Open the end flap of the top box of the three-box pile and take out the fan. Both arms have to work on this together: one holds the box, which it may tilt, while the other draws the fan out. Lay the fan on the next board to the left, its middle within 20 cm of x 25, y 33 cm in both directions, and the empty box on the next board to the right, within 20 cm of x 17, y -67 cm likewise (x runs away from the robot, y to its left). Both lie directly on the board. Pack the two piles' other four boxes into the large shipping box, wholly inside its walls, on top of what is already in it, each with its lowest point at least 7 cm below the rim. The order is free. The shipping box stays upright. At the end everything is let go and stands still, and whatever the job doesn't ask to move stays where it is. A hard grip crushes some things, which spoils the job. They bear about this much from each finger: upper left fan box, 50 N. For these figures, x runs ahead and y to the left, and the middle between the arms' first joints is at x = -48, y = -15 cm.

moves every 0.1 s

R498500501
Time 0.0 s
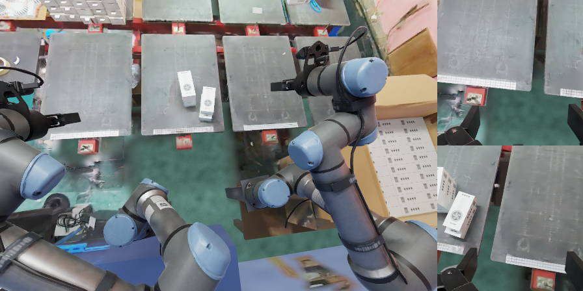C574 R578644343487587548597502523088 L402648303492589544598498522087

R492499506497499500500
R483499512494499499500
R474499519491498498500
R465501525488498498500
R456503530486497498500
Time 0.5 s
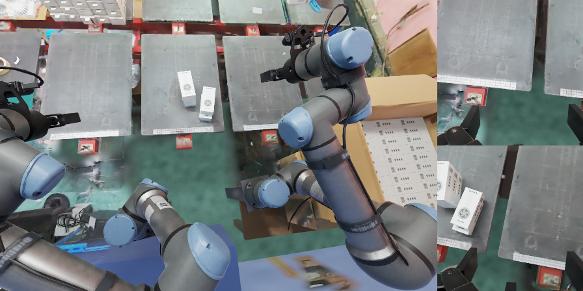C574 R568644350488593536597503525088 L402648303492589544598498522087

R448508535483497497500
R442514538482497496500
R437522540480498496500
R433529540480499496500
R430537539479499495500
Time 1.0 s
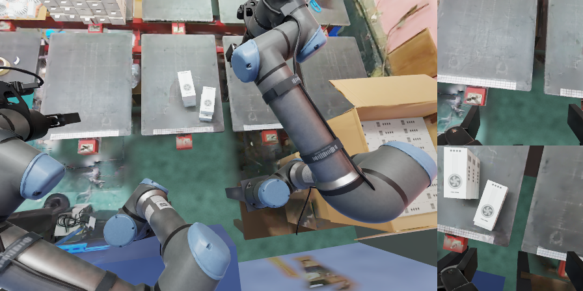C574 R540653368493600506596505527088 L402648303492589544598498522087

R428545537479499494500
R429554533479499494500
R432560529479500494500
R436564524480500493500
R441566518482501493500
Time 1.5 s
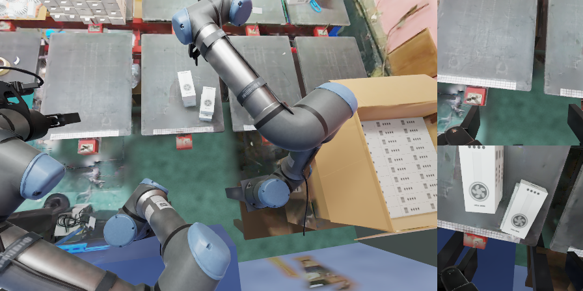C574 R512675381502597476596505526088 L402648303492589544598498522087

R447565512484501493500
R455561508485501494500
R462556505487501494500
R471548502489501495500
R479536500492501496500
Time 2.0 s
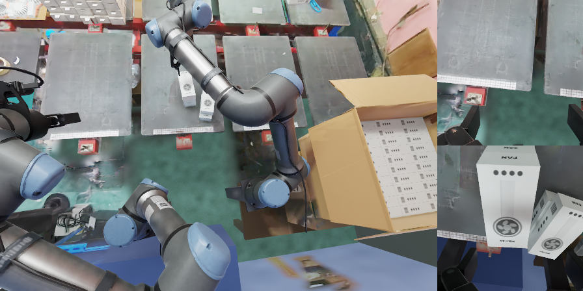C574 R492702384511589455597501524088 L402648303492589544598498522087

R488522500495501498500
R494510500
R498503500
hold
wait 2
R500504498
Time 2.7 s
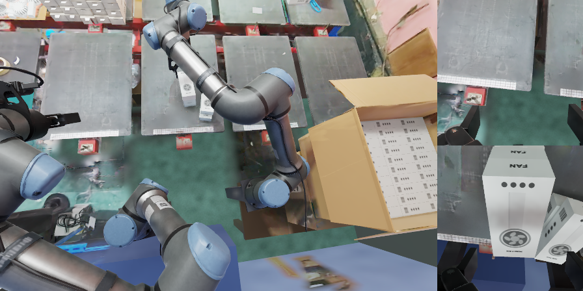C574 R489707384512586451597500523088 L402648303492589544598498522087

R500507496
R500509493
R500507493501499500500
R500507493
R500507494
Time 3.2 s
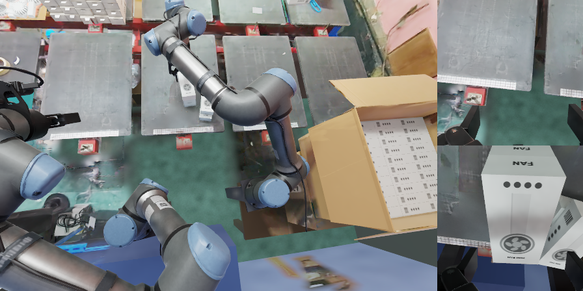C574 R489712382512587452597500524088 L402648303492589544598498522087

R500508494
R500508494
R501507494
R500507494
R500505495
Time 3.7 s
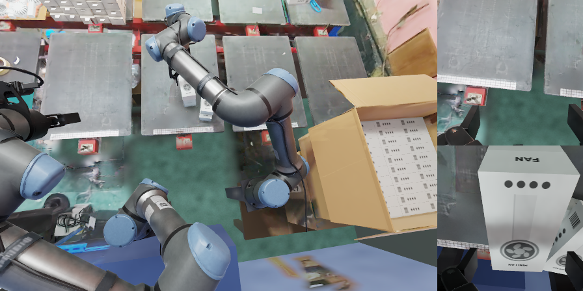C574 R489716379512587452597500524088 L402648303492589544598498522087

R500505497
R500505499
R500507500
R500507500
R501509499
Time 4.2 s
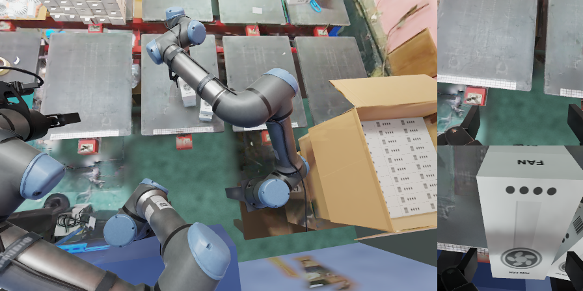C574 R488718379512587452597500524088 L402648303492589544598498522087

R501509499
R501509500
R500508500
R500509500
R501509500
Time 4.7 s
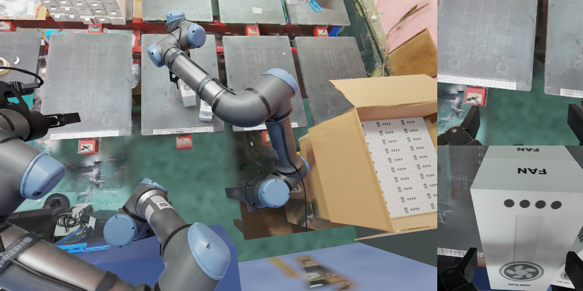C574 R489722379512587452597500524088 L402648303492589544598498522087

R501509500
R501509499
R501506500
R501503500500499500460
R500501500500499500460
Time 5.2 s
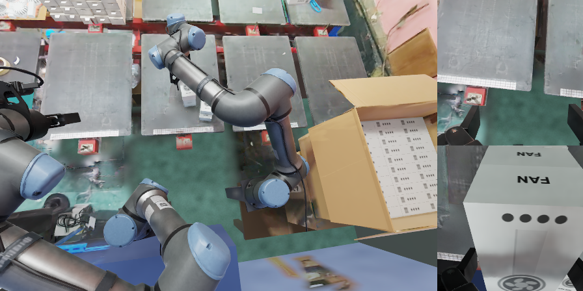C574 R489725379512587452597500524080 L402648303492589544598498522087

R500500500500499500460
R500500500500500500460
R500499500500500500460
R500499500500500500460
R500495500500500500460
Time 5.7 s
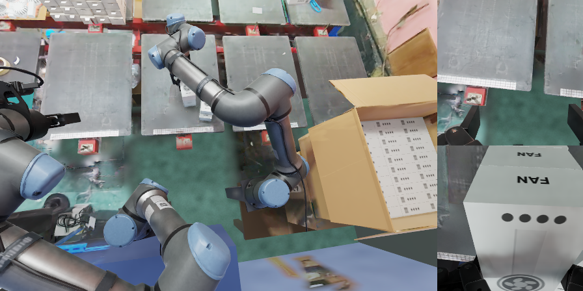C574 R489725379512587452597500525068 L402648303492589544598498522087

R500491500
R500488500
R500487500
R500487500
R500487500
